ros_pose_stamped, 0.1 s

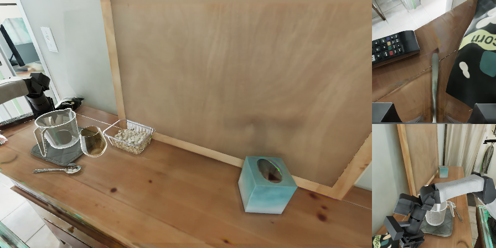R 427 317 17, 25 50 -83, 88 -48 -2, 33. Camera 71 -577 531, 75 35 -56, 45 -89 4
pose: {position: {x: 0.4270, y: 0.3173, z: 0.0170}, orientation: {x: -0.825, y: -0.486, z: -0.244, w: 0.157}}
gripper: {position: 0.0334}

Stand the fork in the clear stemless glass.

pose: {position: {x: 0.4294, y: 0.3197, z: 0.0045}, orientation: {x: -0.826, y: -0.486, z: -0.241, w: 0.156}}
gripper: {position: 0.0330}
